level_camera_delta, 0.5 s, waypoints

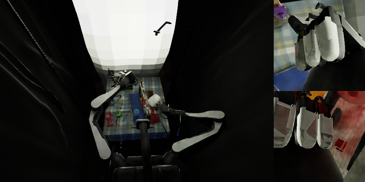R 144 1104 513, -31 94 -15, 43 0 -90, 42, tips 40 108 71, 45 44 84, 26 79 3, 39 82 -12, 57 74 -22. L -177 997 636, -58 63 -52, -11 57 81, 50, tips 21 -111 82, 23 -39 88, 19 -76 14, 35 -76 4, 52 -75 -7. Camera 1162, 1 85 52, 100 -1 0

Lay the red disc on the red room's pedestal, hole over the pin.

R500508500500500499481t500500500i500500500l500500500 L500500500500500500506t500500500i500499500
